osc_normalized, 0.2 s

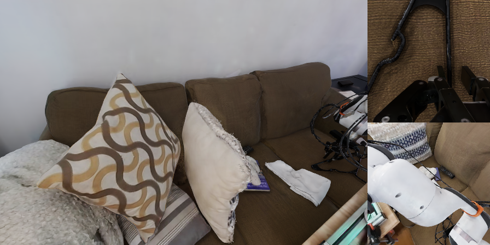R 345 -530 38, 9 33 -94, 98 -19 3, 29. Camera 73 722 858, 69 -45 -57, -51 -86 6

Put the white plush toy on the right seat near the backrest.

[-0.012, -0.039, 0.123, 0.000, 0.000, 0.000, 0.32]
